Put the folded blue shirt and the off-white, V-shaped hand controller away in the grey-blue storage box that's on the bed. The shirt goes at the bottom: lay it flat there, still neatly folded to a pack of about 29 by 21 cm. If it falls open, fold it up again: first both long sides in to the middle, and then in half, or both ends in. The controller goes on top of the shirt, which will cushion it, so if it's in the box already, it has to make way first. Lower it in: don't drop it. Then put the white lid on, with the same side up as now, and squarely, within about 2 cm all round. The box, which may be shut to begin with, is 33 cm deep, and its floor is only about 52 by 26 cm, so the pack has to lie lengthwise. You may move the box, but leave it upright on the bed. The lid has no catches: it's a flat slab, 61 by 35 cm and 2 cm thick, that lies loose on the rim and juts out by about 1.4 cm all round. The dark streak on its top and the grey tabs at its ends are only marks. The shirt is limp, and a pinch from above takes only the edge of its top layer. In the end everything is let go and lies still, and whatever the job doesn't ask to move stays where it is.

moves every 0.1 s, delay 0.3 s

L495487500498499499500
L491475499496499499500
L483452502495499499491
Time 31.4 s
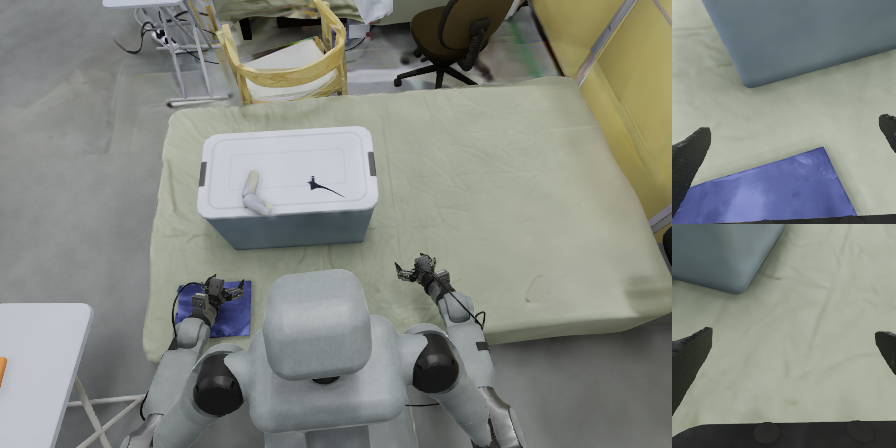C562 R552847394471562573593501536101e585783249 L393850381518561577597501477100e378771234

L480441501494498497491
L478433503494498498487
L478435502494498498491e473466506
L482438506495498499489e467460512
L485445507494498501493
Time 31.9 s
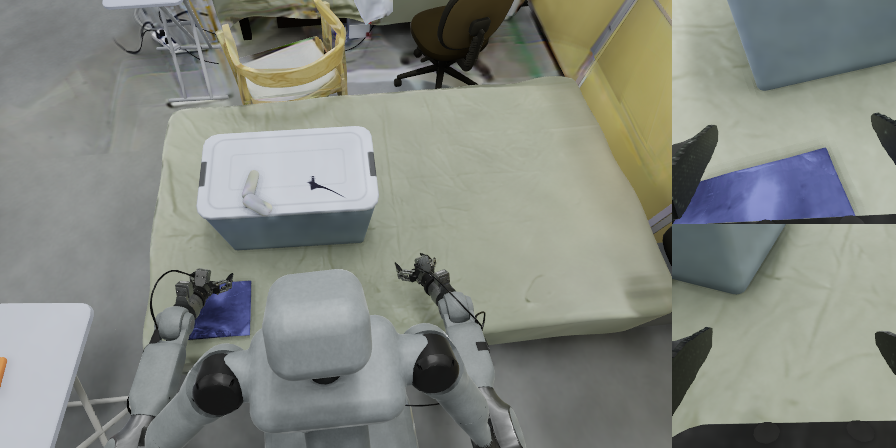C562 R552847394471562573593501536101e585783249 L385830379519569570598492481090e371762235

L494452510495498501490
L498456512496498502493e468439525
L506460516496498502500
L510460521497497502500
L519462527497497503500
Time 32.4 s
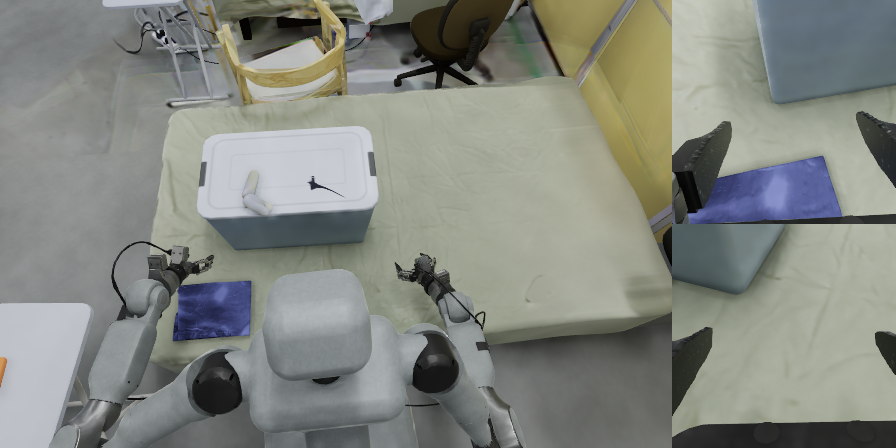C562 R552847394471562573593501536101e585783249 L379803383517575564599488488075e357740244

L524464532498497504500
L533465538499497504500
L536466541499495504500
L540469543498494504500
L539472543497493504500
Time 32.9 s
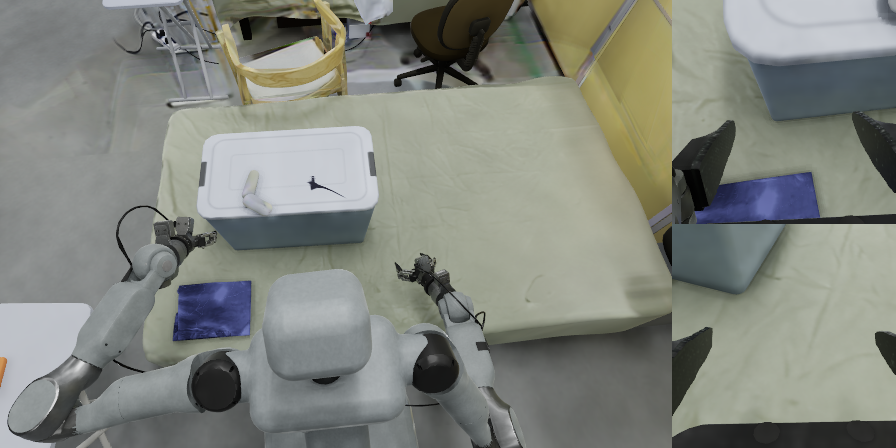C562 R552847394471562573593501536101e585783249 L389786396509579561600491497074e349719268

L539479539495490502500
L539484537493487501500
L533492530492487500500
L527496525493488499500
L515499516495491499500
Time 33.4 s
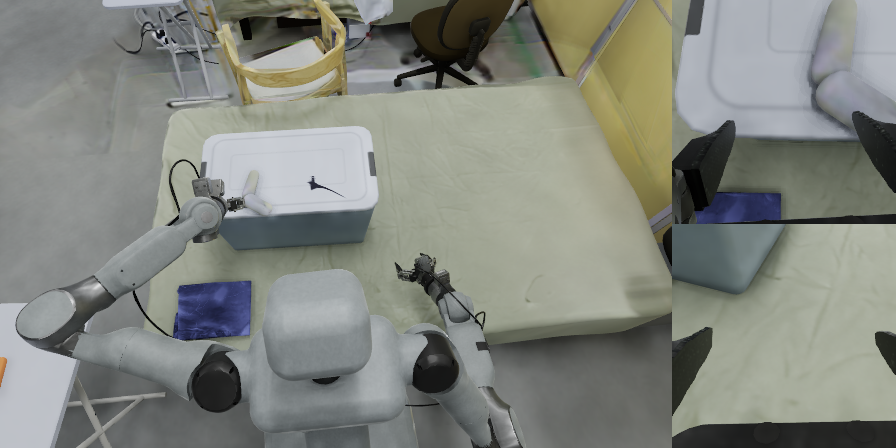C562 R552847394471562573593501536101e585783249 L408775413497584555599495513074e353701303

L510498511497495500500
L503499506
L502499503e500505503
Le498506500
hold
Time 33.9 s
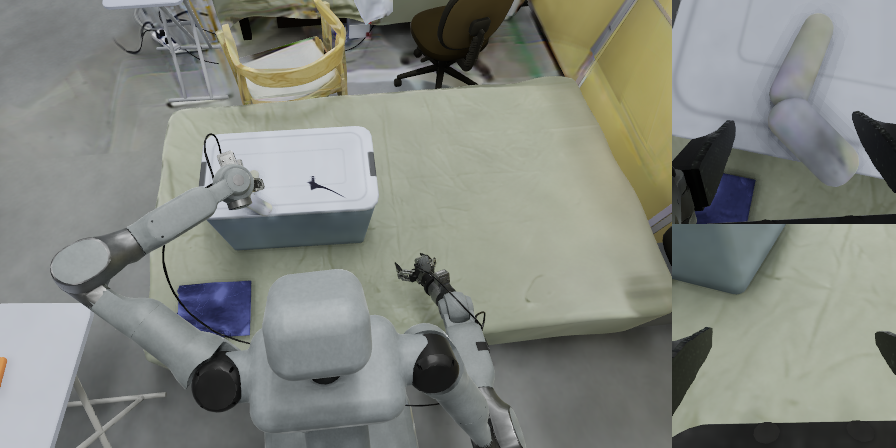C562 R552847394471562573593501536101e585783249 L418774421490589545596496528074e366692324

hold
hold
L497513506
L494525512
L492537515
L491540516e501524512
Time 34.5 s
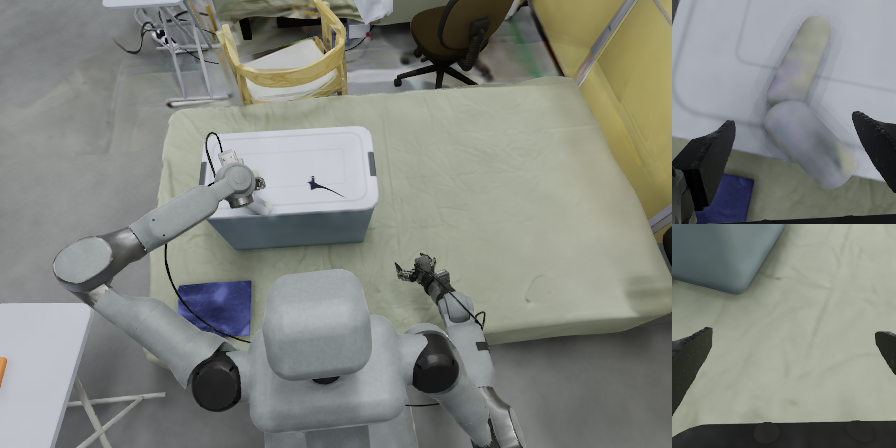C562 R552847394471562573593501536101e585783249 L418774422490589545596496528074e366694326

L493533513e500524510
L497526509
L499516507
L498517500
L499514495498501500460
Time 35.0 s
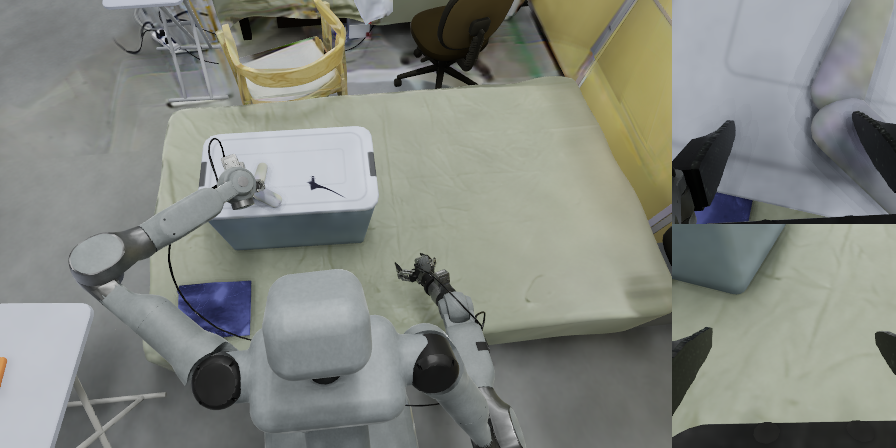C562 R552847394471562573593501536101e585783249 L415788430490588546596496528074e367701330

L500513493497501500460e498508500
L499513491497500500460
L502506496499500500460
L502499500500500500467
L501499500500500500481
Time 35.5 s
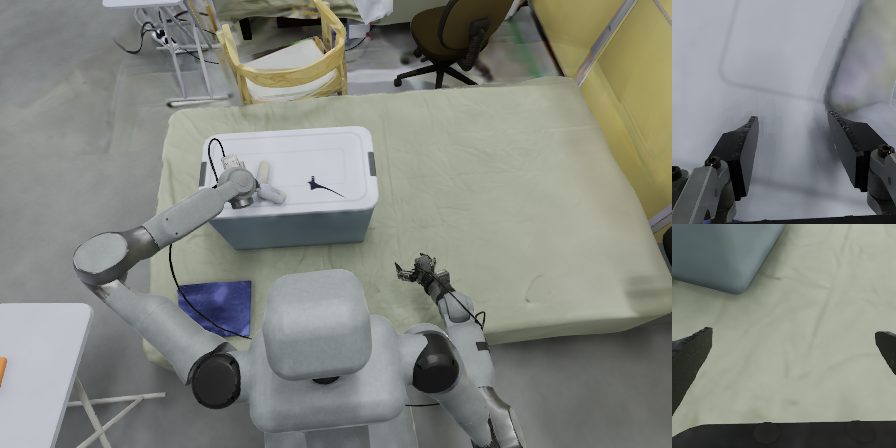C562 R552847394471562573593501536101e585783249 L414793430490589545596496528033e367704331

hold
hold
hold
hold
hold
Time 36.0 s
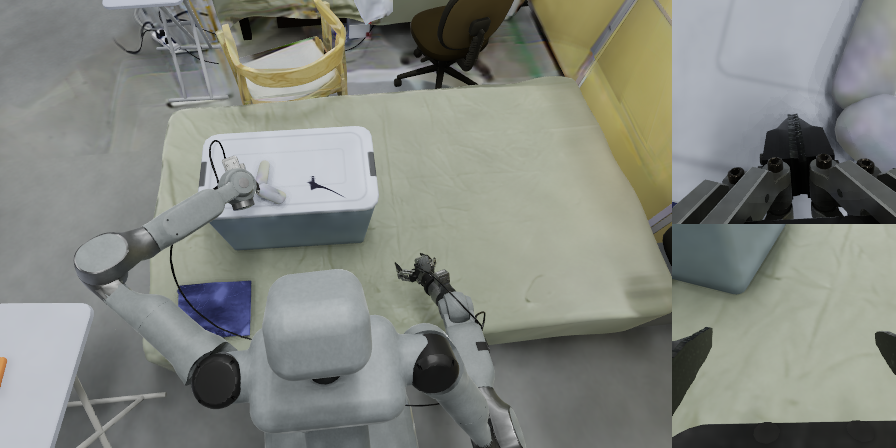C562 R552847394471562573593501536101e585783249 L415793430490589545596496528000e367704331

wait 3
L500493499500500500514
L500486498500500500512
L503476498500500500533
L506470498500499500525
L516474505500497500538e509496510
L525481511500496500526e518498521
L528490513500496499529
L523493512499495500517
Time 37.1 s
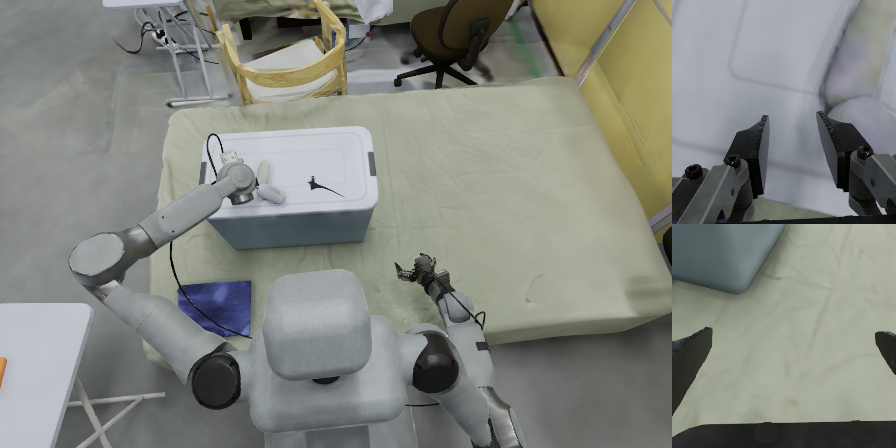C562 R552847394471562573593501536101e585783249 L416783429489589544595497530035e368701331

L514496509499496500514
L509497507500498500507
L501499503
Le501506502
Le499506501
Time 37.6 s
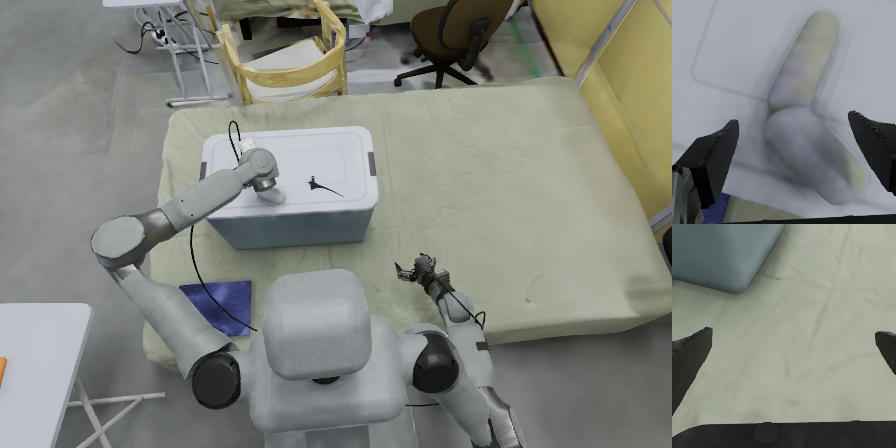C562 R552847394471562573593501536101e585783249 L427779433487589543593497536071e376700340

hold
hold
hold
L496510504
L493519507500501501500
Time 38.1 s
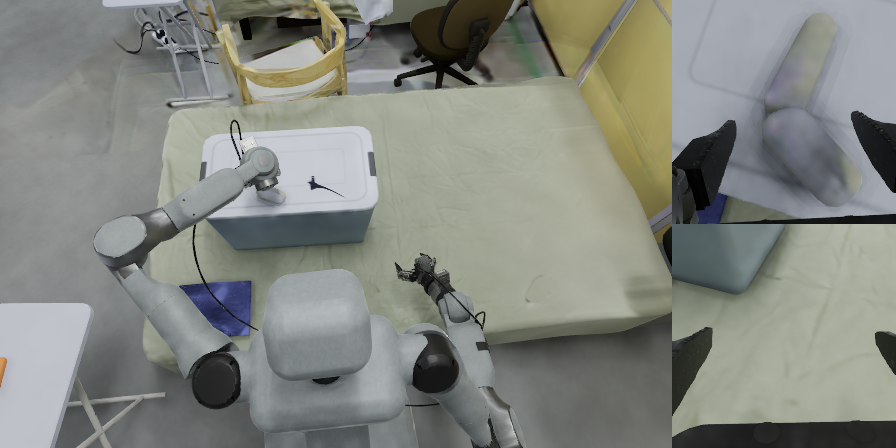C562 R552847394471562573593501536101e585783249 L428779434486589543593497537073e377702341

L492527508
L493529509
L495524508
L496520507
L498513505e500515503
L499509502e499514502
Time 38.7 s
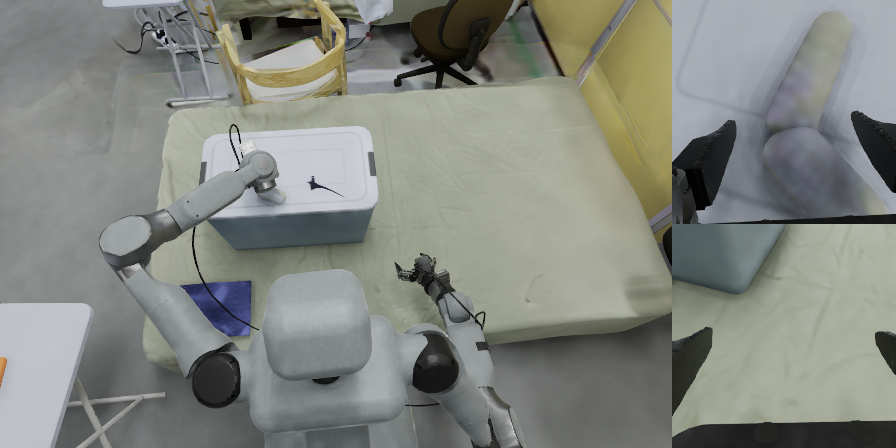C562 R552847394471562573593501536101e585783249 L425789438486589543593497536073e377706343

L501504501499500499460
L500501501500500499460
L500500501500500500460
L500500500500500500460
L501500499500500500460
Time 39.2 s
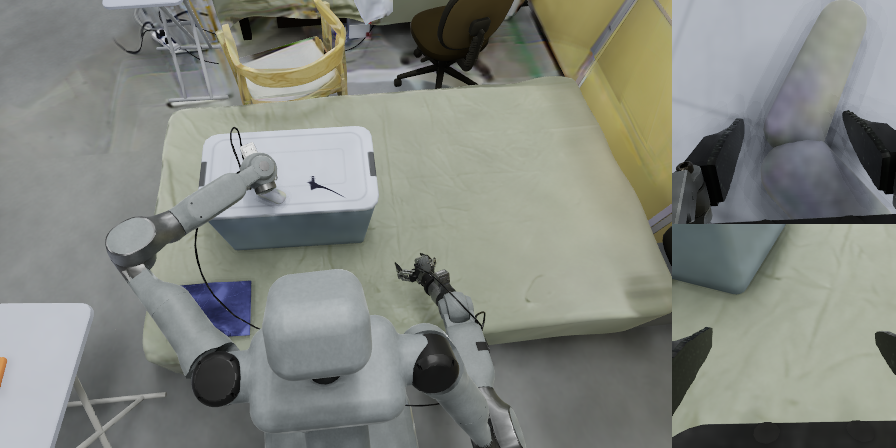C562 R552847394471562573593501536101e585783249 L424793440486589542593498536055e378710344

L501501499500500500460
L501501500
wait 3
R492495502503498497492 L498486499
R484490504507496493492 L497472499
R470482506512493489478 L479464498
R463477507514492487482 L463465495502499500490
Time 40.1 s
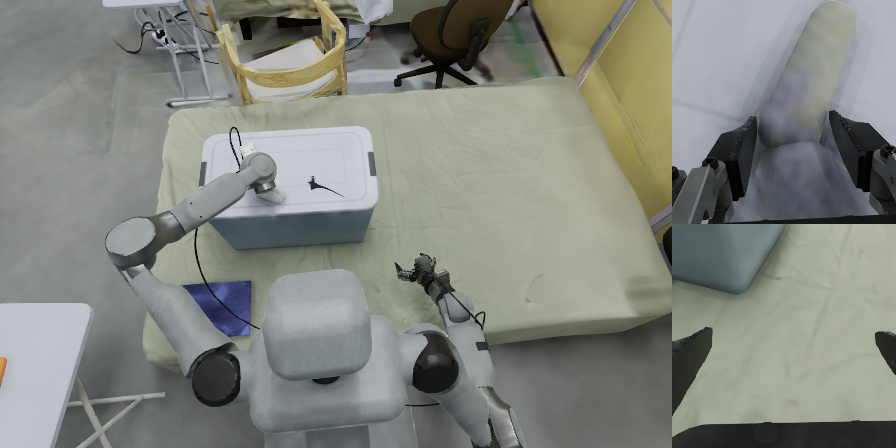C562 R552847395472562574593499536099e585784250 L424792439486590542593498536047e376709342

R458474506515491486473 L443480489501497500490
R458473507516491485481 L438490486501498500490
R457473506515491485477 L433496485501497500490
R456473506515491486486 L433498484501497500490
R456472505515491485491 L434499484501497500490
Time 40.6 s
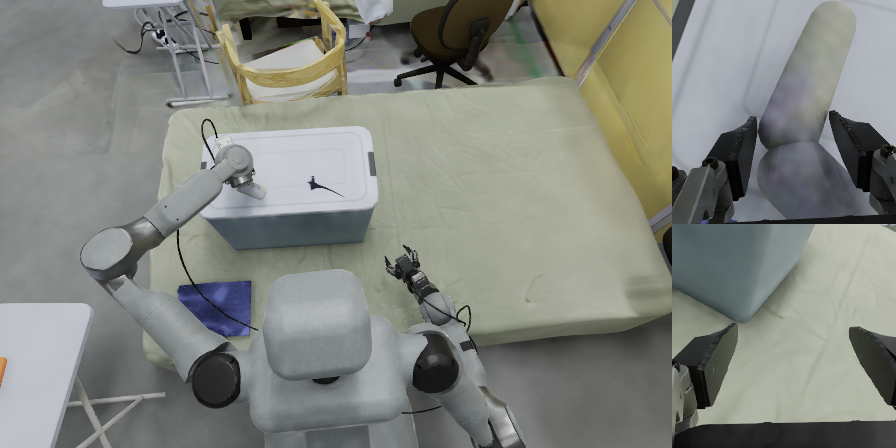C562 R539838398476551583585469543069e585784250 L407781436485589542593498537047e368706333

R456473504514492485500 L433500483501497500490
R455472503514493485500 L434502482501496500490e484498464
R455472503515493484500 L433504481500495500490e487496467
R456473501515493485500 L434510479499493500490
R458473499515493485500 L435515479499492499490
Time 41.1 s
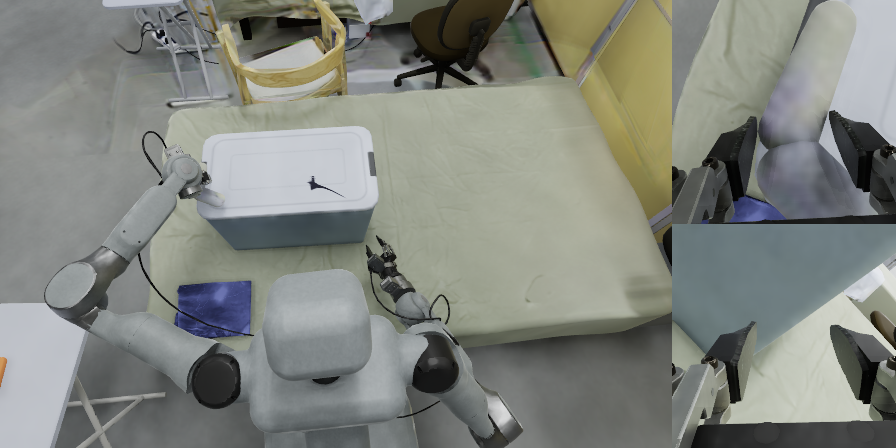C562 R519825402477535591564435541051e586787256 L374781429484589543591497541047e356709314

R460474496515492485500 L449529482499492499490
R461474495515492485500 L460541484499492500490
R464476494516492485500 L476553488498495500490e500503502
R464476492516492485500 L481558491498496499490e502502507
R466479492515492486500 L486562493499497500490
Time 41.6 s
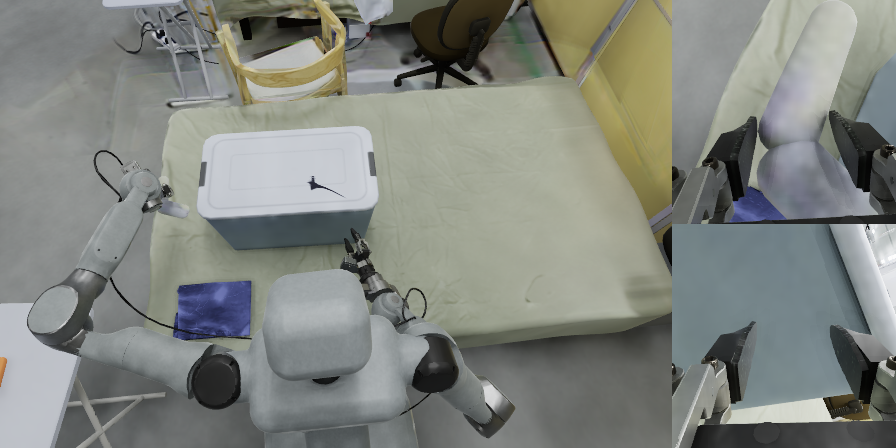C562 R499812403474518595536411527050e585790265 L345790421479589540586497551047e351710303

R466480493514492486500 L490564495499497501490
R469485502512494488500e489509516 L496569495499497501490
R471487509509495491500e483513516 L498570497
R478494518504498496495 L498571496499498500490
R484497523502499499495 L496571496
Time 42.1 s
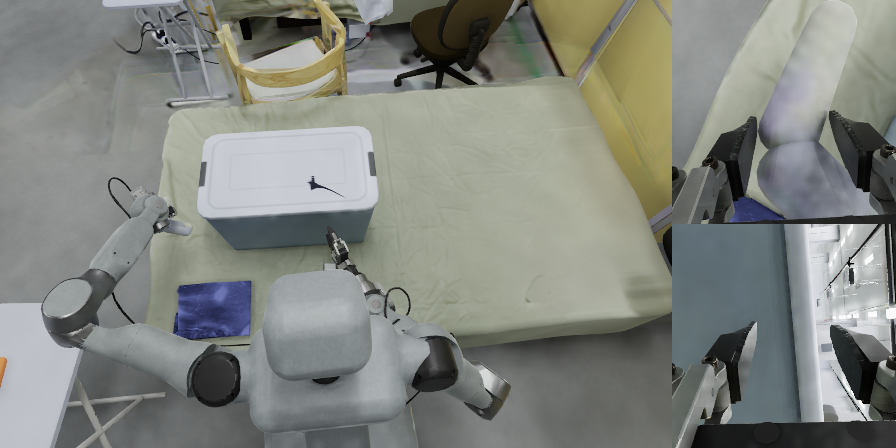C562 R481799401462499593505400502050e585793276 L339823419477589539582496557047e353716309

R489500519501500500495 L496569497499498501490e518523535
R494501513 L496568497e522525536
R496501505 L494561497499499502490
R498501501 L493556497
L493544497
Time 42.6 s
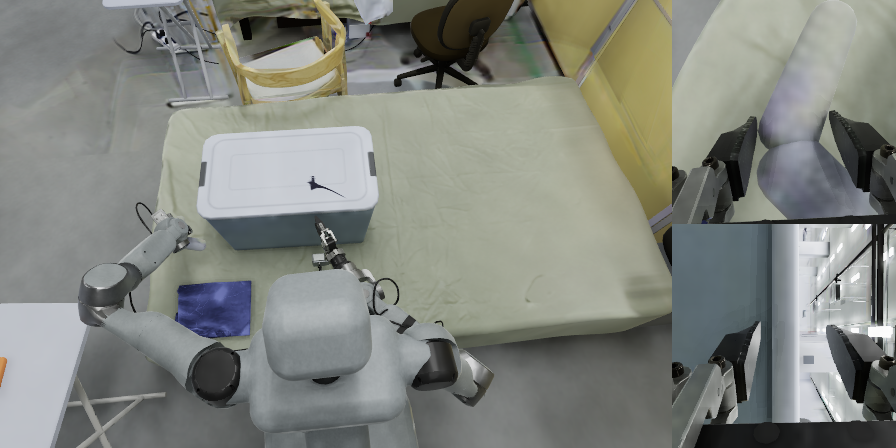C562 R474797409461497592502400497045e578798283 L340854418477590538581496559047e359727321

L495533499e518520518
L495519502e515511515
Re496502495 L494512501
Re496502495 L493506500
L495504500
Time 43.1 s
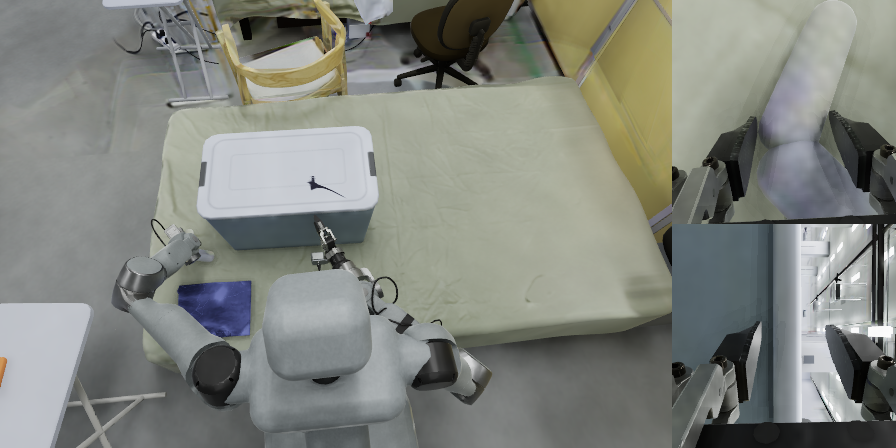C562 R474797410461497592502400497045e577798284 L340877417476590537580496560047e368740332

L498501502
hold
hold
hold
hold
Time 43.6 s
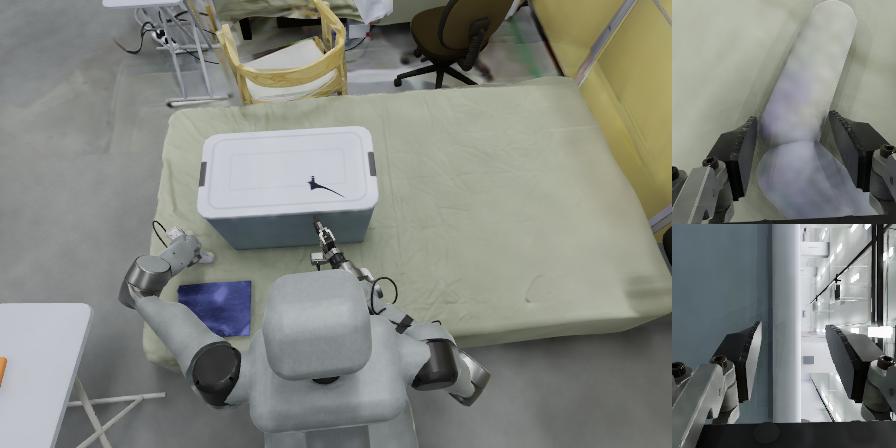C562 R473797410461497592502400497045e576799283 L339880418475589537580498559047e371742334

hold
L500500500500499500524
L500500500500499500524
L500500500500500500521
L499499501500500500507
hold
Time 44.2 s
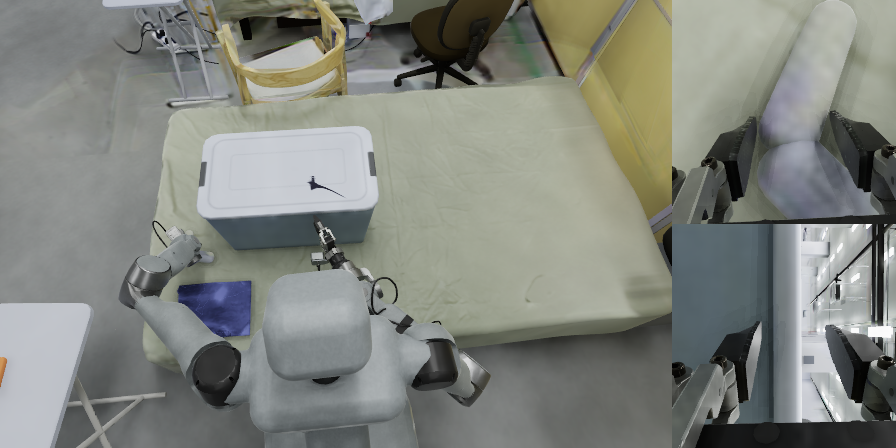C562 R473797410461497592502400497045e576799283 L339880418475589537580497560055e371742334

hold
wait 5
R498500504
R496500507
R494499513
R492499515
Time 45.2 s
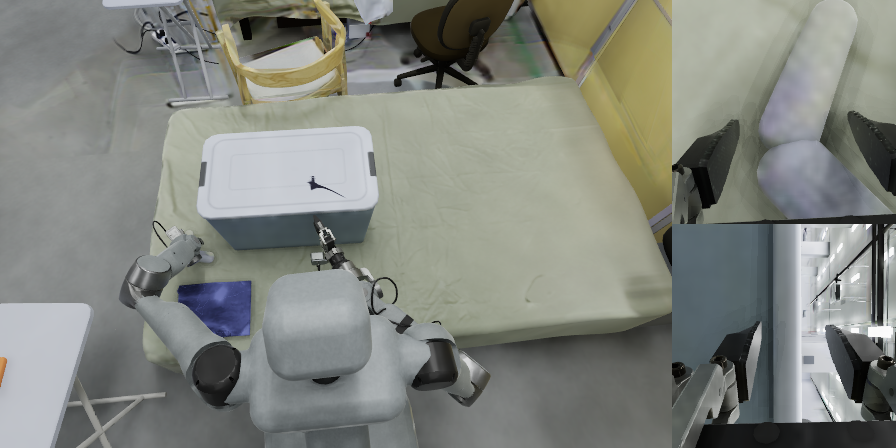C562 R473798410461497592502400498045e576799283 L339880418475590537580497560069e371742334

R492500514
R493500512
R495500508
R497499505
R498500502500499500460
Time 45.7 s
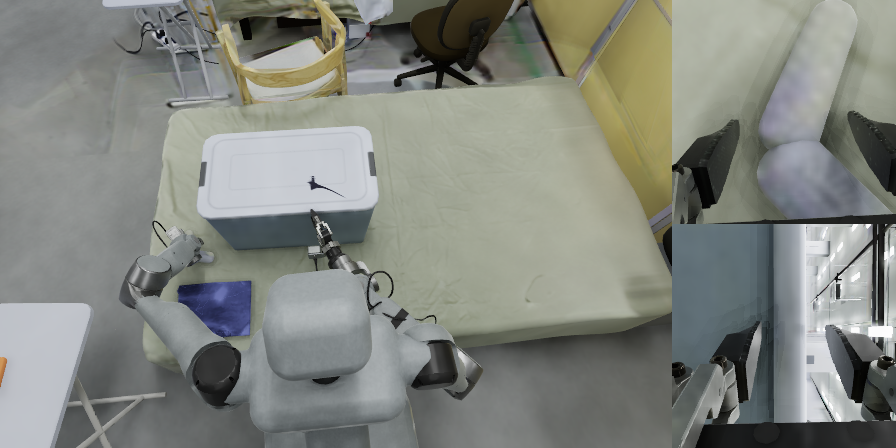C562 R471798416461497592502400498045e572801287 L339880418475589537580497560069e371742334

R498500500500499500460
R499499500500500500468
R500499500500500500480
R500499500500500500480
R500499500500500500480
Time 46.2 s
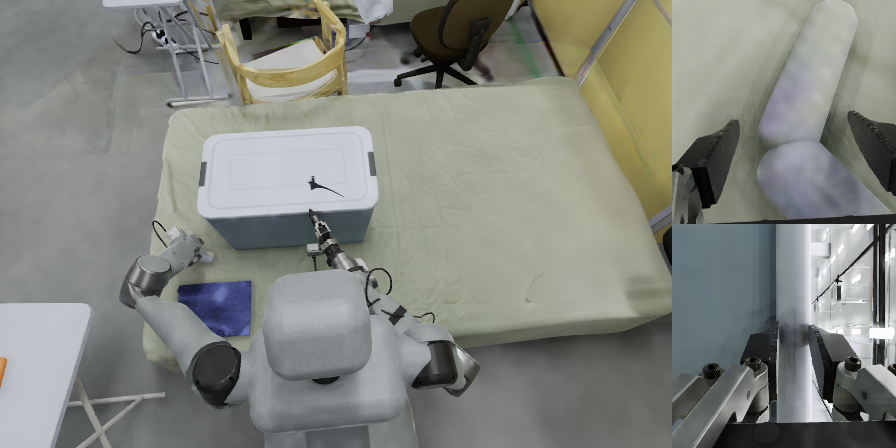C562 R469798417460497592502400498022e571801288 L339880418475589537580497560069e371742334

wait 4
R500499494
R501499488
R501500479
R501499474
R501499476
R500499480
R500499486
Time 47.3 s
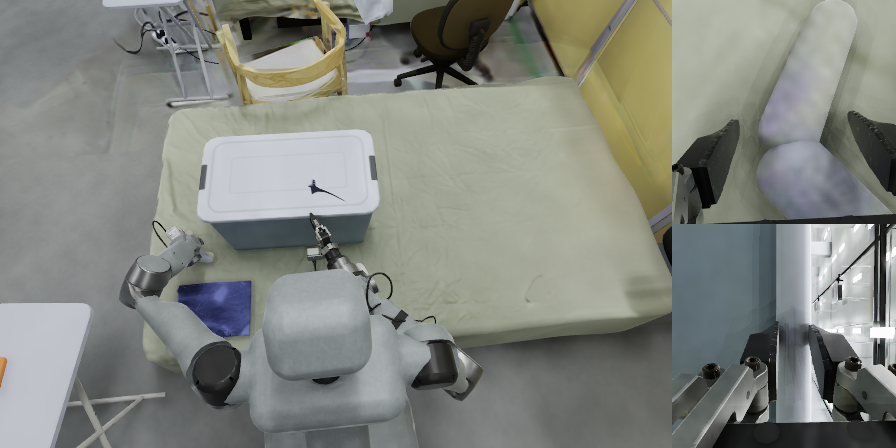C562 R470798411461498592501400498022e573800285 L339880418475589537580497560069e371742334

R500499490
R500499495e497501491
R500499498e496501493
hold
hold
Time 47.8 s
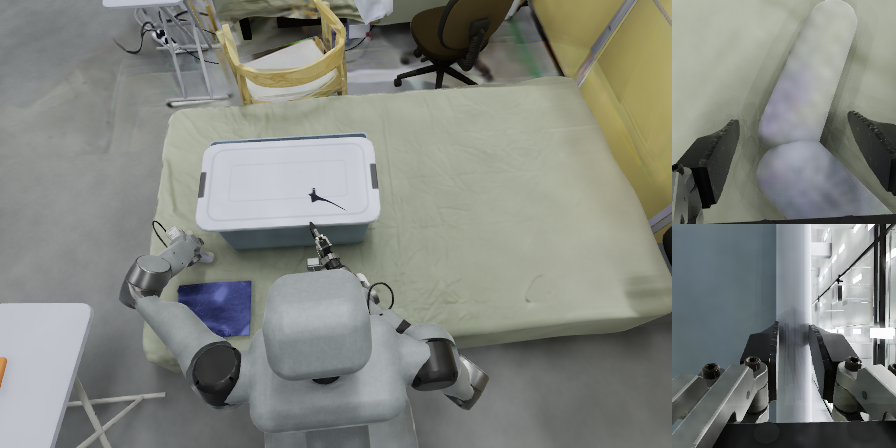C562 R470798405460498592501400498022e575799281 L339880418475589537580497560069e371742334

hold
R500499500500500500517
R500499500500500500517
R500500500500500500515
R500502500500500500505
hold
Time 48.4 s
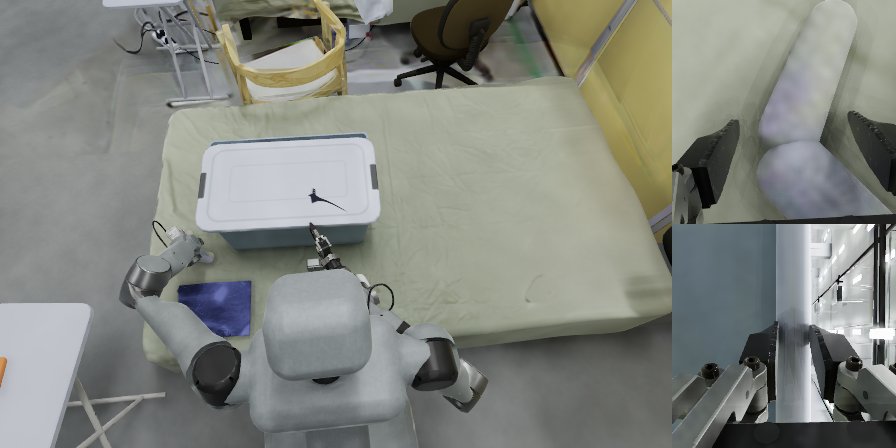C562 R470798405460498592502400498028e575799279 L339880418475589537580497560069e371742334

R500502500
hold
R498501505
R495501510
R492500518
R489500523
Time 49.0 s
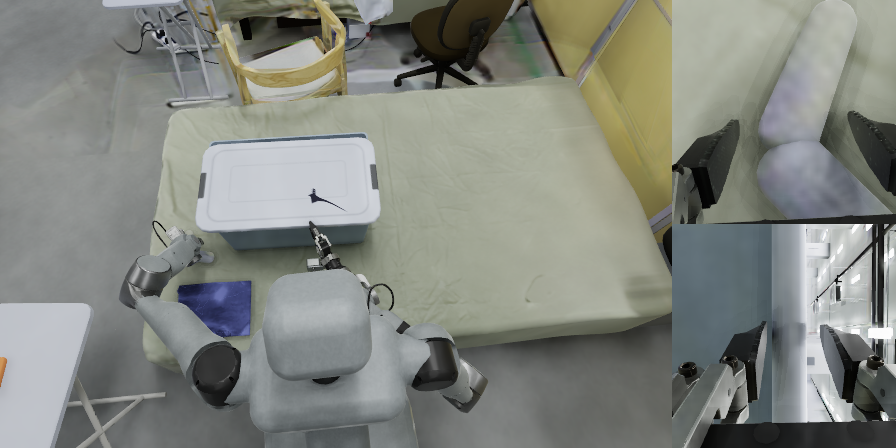C562 R470798405460497592502400498037e574799280 L339880418475589537580497560069e371742334

R490500521
R492500518
R495501512
R497500508
R499500503500501500463
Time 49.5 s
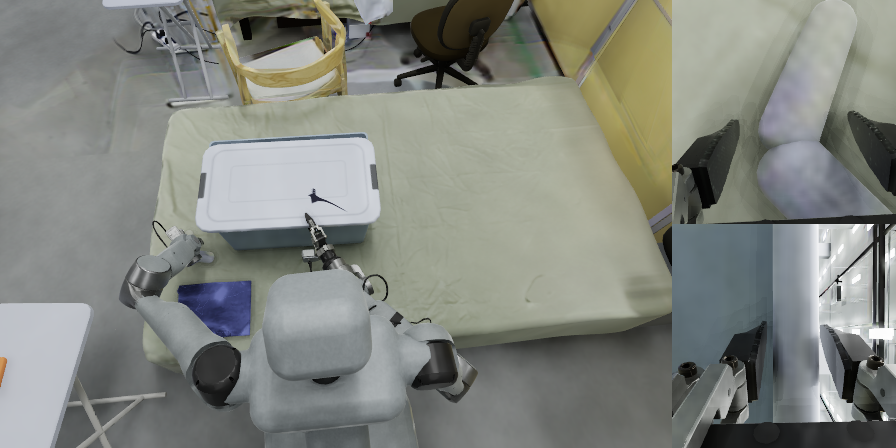C562 R466798414460497592502400498037e569802286 L339880418475589537580497560069e371742334

R499499501500501500463
R499500500500500500474
R499500500500500500480
R500500500500500500479
R500500500500500500479
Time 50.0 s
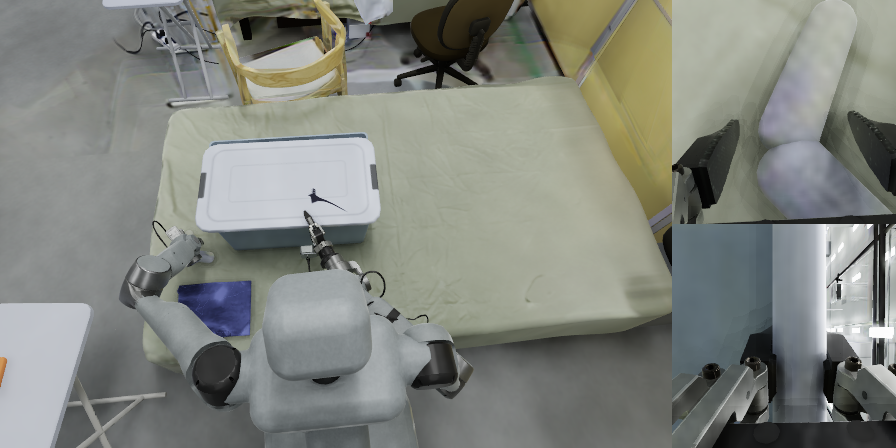C562 R465798416461497592502400498022e567803288 L339880418475589537580497560069e370741333

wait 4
R500493500 L500489500
R501485500 L500478500
R505474500 L500463501
R510465501 L502455500500501500500
R528466501502502501490 L506450504500504499500
R544471502503503502490 L509451507500506498500
R558482501503504501490 L510451509500507498496
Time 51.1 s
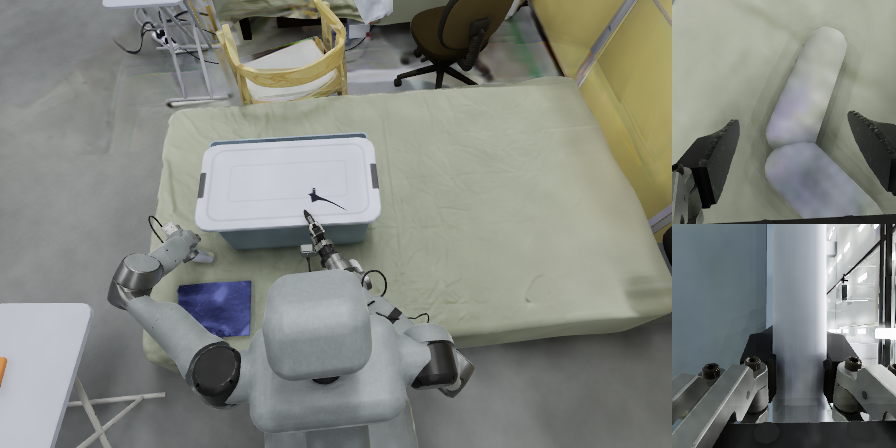C562 R466795415461500592500400501022e569802288 L338870418474589537580498560069e367734331

R563489499503505500490 L510452510500507498500e492468489
R566489499503505500490 L511452511500508498494e494470490
R565489499502504500490 L510451511499509498500
R566489500502504500490 L510451511500508498494
R565489499503505500490 L510452513500508499500
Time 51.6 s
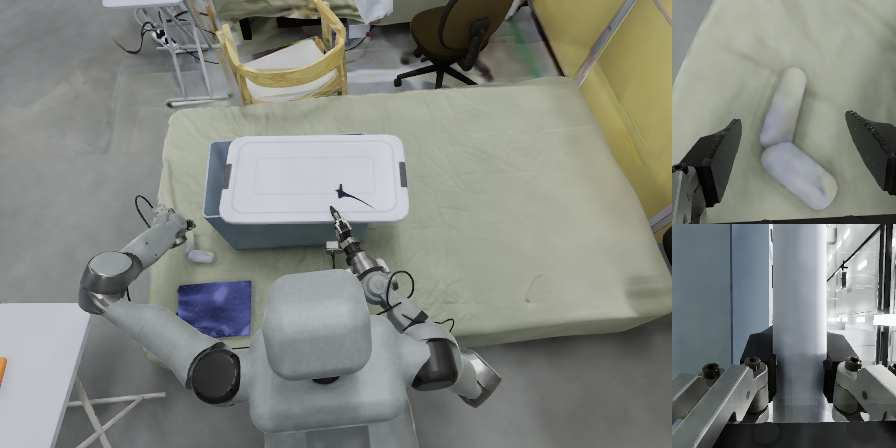C562 R493789414467500594501400500022e585793279 L343843423482590539587496550065e360717324

R565490499503505500490 L513453512500508499495
R565491499502504500490 L514453513501508499500
R566491499502504499490 L516454513502509499500
R566492500502505499490 L518455513503509499500
R566493500502505499490 L524457514504509500500e504476495
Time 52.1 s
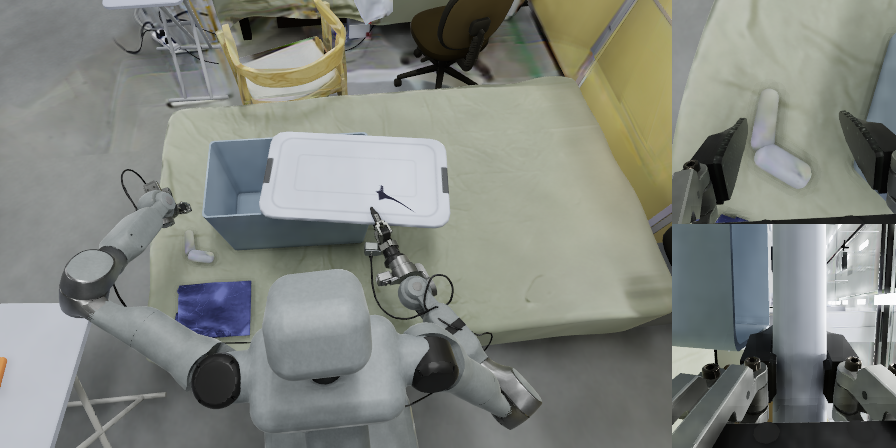C562 R525789413473499596503400500022e600778267 L348819429489591540593495537058e359705320

R566493500502505499490 L528459515504510500500e506474498
R567493500502505499490 L533467511502512500500
R567493500502504499490 L535474507501513499500
R567493500502504499490e506479487 L535484503498513497500
R568492500502505498490 L532490501497512496500e513480510
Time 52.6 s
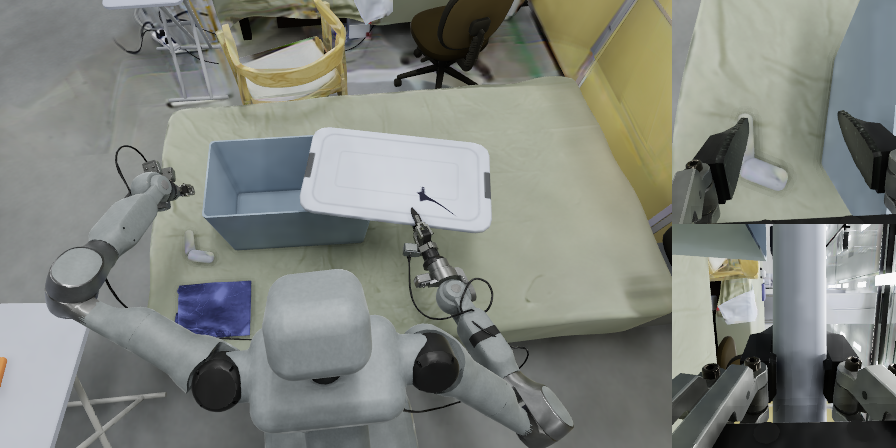C562 R557788411481499598502400500022e607764256 L360799436497589546598493519057e360695318

R567493500502505498490 L520493502498508498500e514478511
R567493500502505499490 L507497499499504500500
R568493501502505500490 L501500498
R568492501502505499490 L500502498e510487506
R568492501502505499490 L500502498e513484508
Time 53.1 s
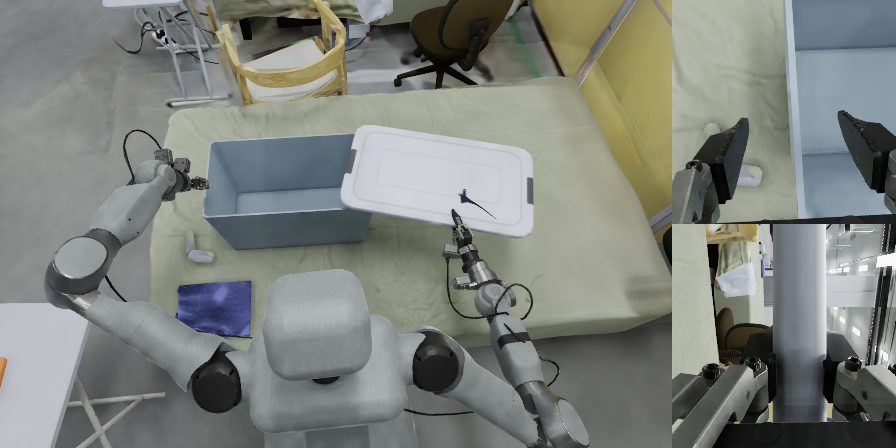C562 R586788409487499599501400499022e608757250 L374793437509590543599489503057e364688320

R568491500502505499490 L497501498
R566492500502505499490 L498502498
R565491501502504499490 L500502498
R555491501502504500490 Le513486508
R547489502502504500490 Le516483510
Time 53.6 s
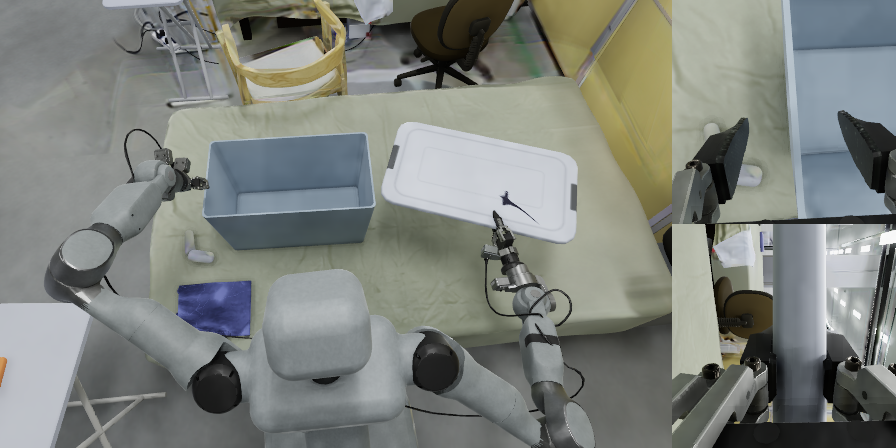C562 R621788408495499600501400499022e610754251 L374793437509590543599489502057e368683322

R530489502 L497500499
R519489503
R508489503
R503489503 Le510491506
R500489503 Le509492506
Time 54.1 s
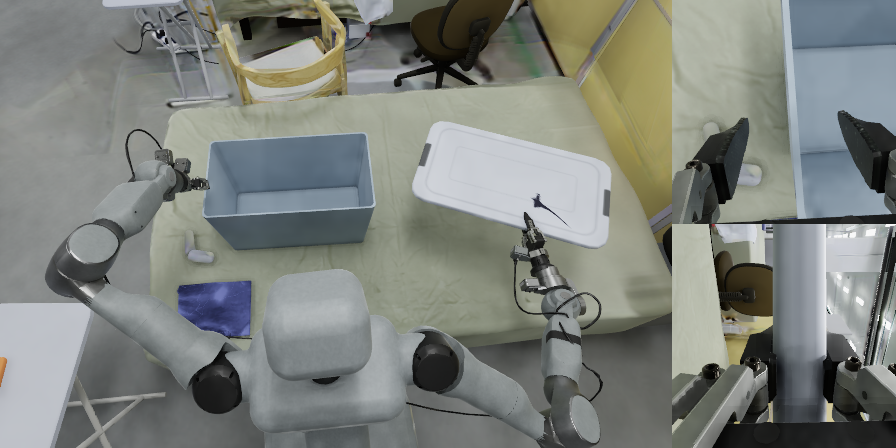C562 R640789407499500600501400500022e612752254 L374794436509590542599489502057e371680323

R500489503 L498499500
R500489503
R500490503
R500492502
R500495501
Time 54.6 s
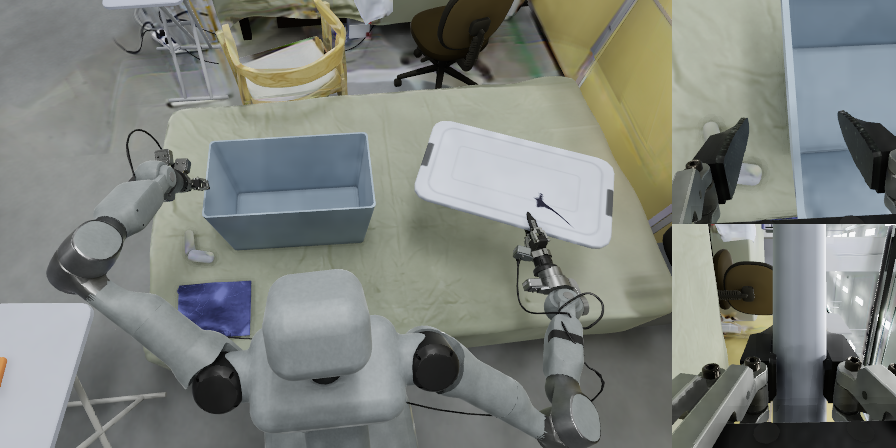C562 R641788407499500600501400500022e613752255 L374794436509590542599489502057e372679324

R500497500
hold
hold
hold
hold
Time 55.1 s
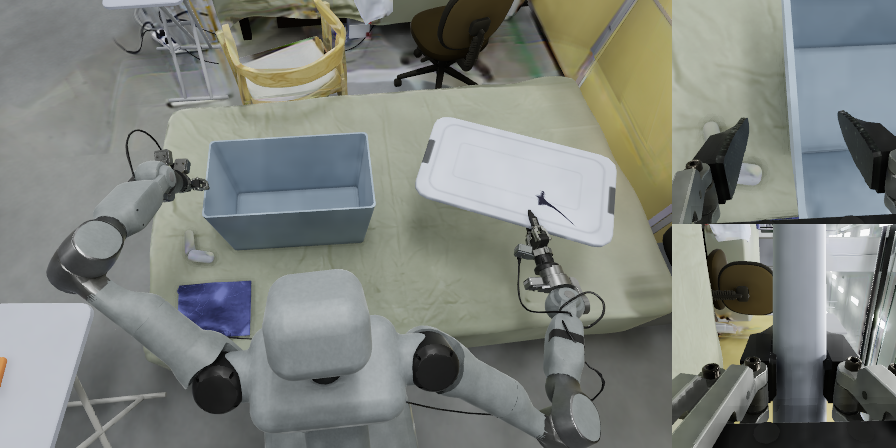C562 R641786407499498600501400498022e613752255 L374794436509590542599489502057e373679325

L502512506
L504523511
L504532513
L502533514e514516528
L501528513e514513525
L498524509
L497515506
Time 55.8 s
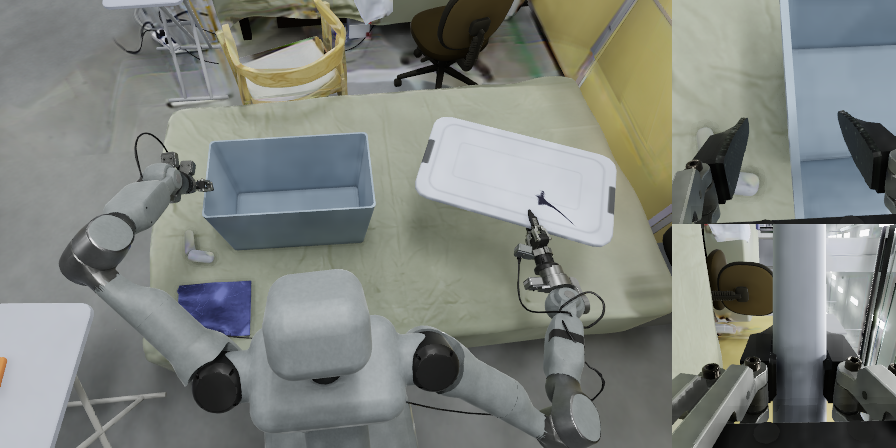C562 R641786407499498600501400498022e613752255 L375802441510590543599488502057e375683330

L499510504
L501503503500500500460
L501501502500500500460e504499504
L501500501500500500460
L499500500500500501472
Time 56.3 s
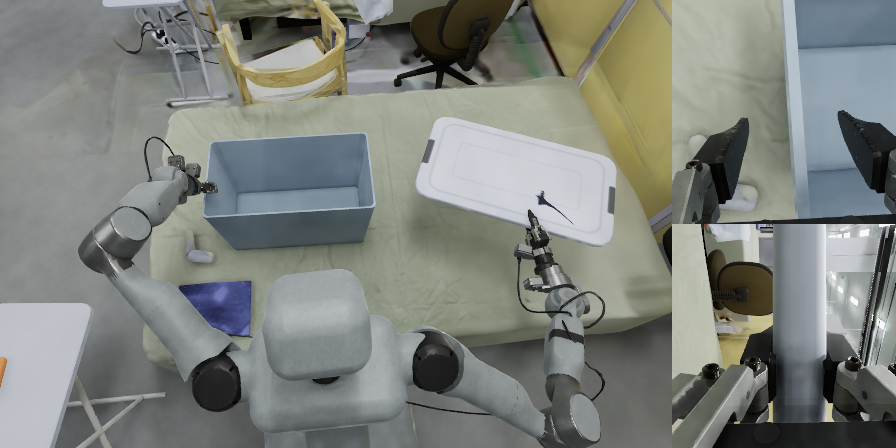C562 R641786407499498600501400498022e613752255 L375811444509590542599489502052e379688337

L498500500500500500485
L500500500500500500495
L500500500500500500495
L500500500500500500495
hold
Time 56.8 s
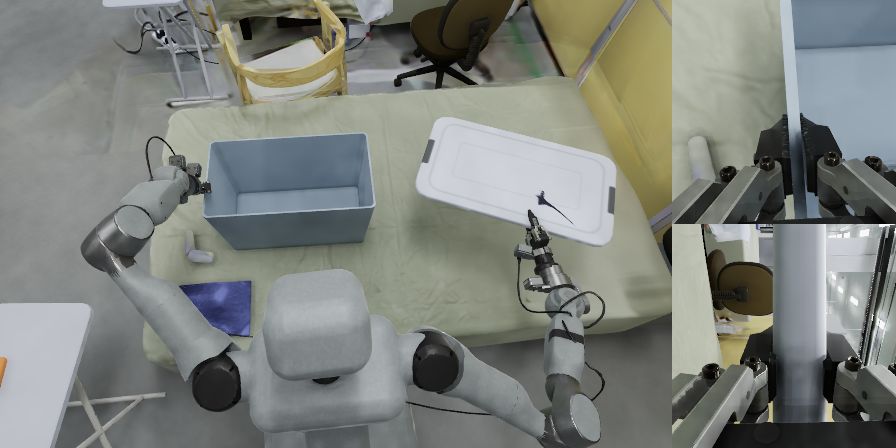C562 R641786407499498600501400498022e613752255 L376811444509590542599489502006e380687338

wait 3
L502496499
L504493499500500502495
L508490492500498503495
L511488486500497503495
L513492474500495502495
L513496465500493501495
L515498461500492500495
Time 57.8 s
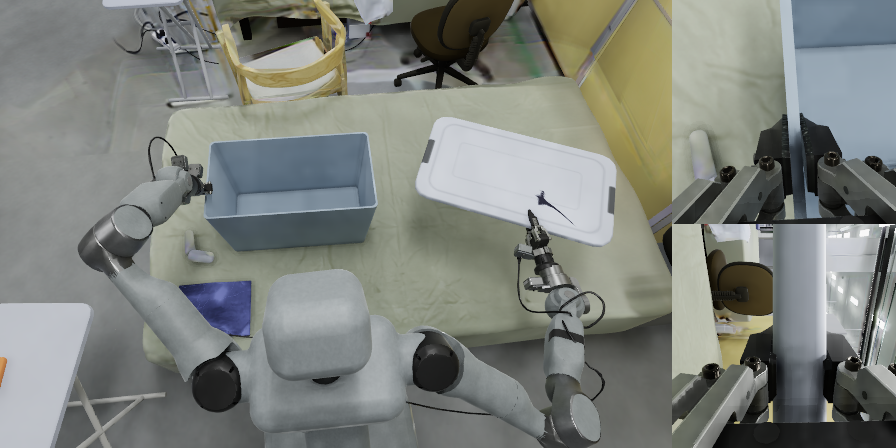C562 R641786407499498600501400498022e613752255 L377809442506591542600492504006e380684336

L515498461500492501495
L515498462500492501495e480498472
L516498462500492501495e476504471
L519498463500492500495
L522497465500493500494
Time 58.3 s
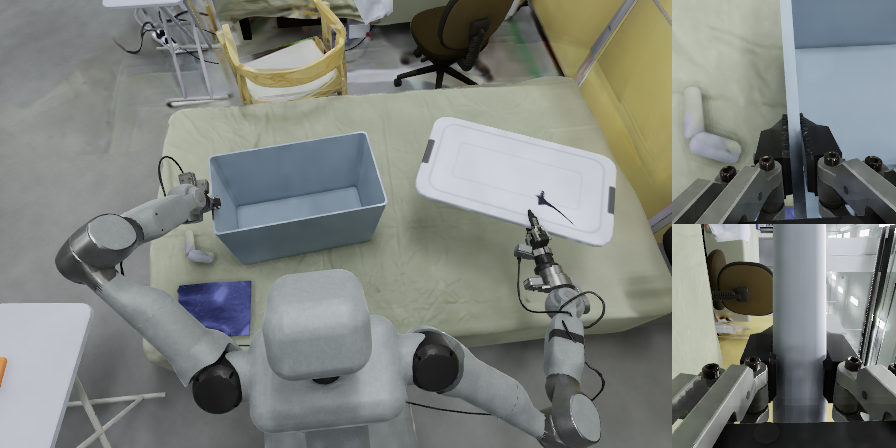C562 R641786407499498600501400498022e613752255 L385808424499591542598492518006e376677327

L523497466500493500494e484507481
L522499465500493500495e481514482
L525500466501493500495
L527499467500493500495
L528497468500493500495e489516495
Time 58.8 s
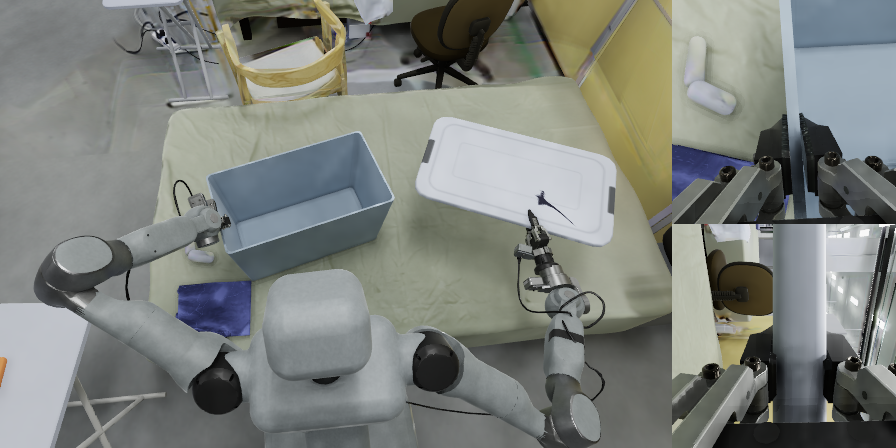C562 R641786407499498600501400498022e613752255 L393808405493591541594493533006e368679317

L527497469500493501495e487522497
L530500469500492500495
L532499470500493500495
L531499471500493500495e501515515
L531500471500493500495e501521518
